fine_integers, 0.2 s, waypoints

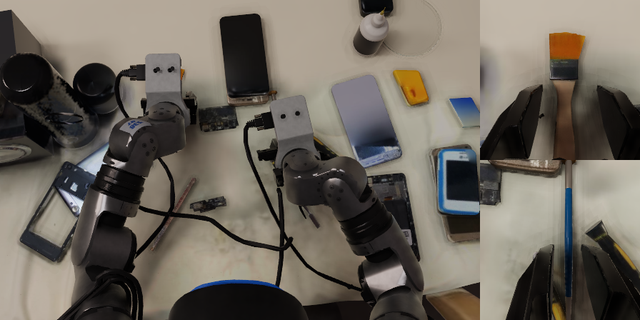R 314 -66 36, 52 10 -85, 19 -98 0, 21. L 391 105 29, 54 -1 -84, 0 -100 1, 44. Camera 107 7 958, 19 0 -98, -2 -100 0
31439,-6630,3554,-29555,-2807,-8406,2097,39060,10536,2877,30044,97,8902,4360

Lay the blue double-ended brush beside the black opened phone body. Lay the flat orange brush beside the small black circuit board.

31364,-6838,3062,-29661,-2770,-8347,2075,39903,10841,2753,30089,177,9149,4306
